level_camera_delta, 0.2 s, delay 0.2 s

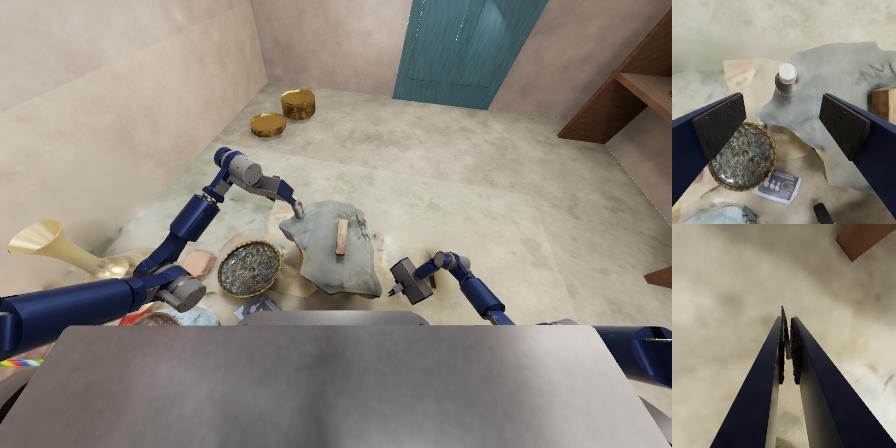R 245 906 308, -30 95 -2, -46 -13 88, 5. L -188 593 542, 21 89 40, 94 -7 -34, 72. Base. Camera 973, 1 81 59, 100 -1 0

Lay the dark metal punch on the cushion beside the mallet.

R499477501499506500495 L500500500500500500499 B500500500
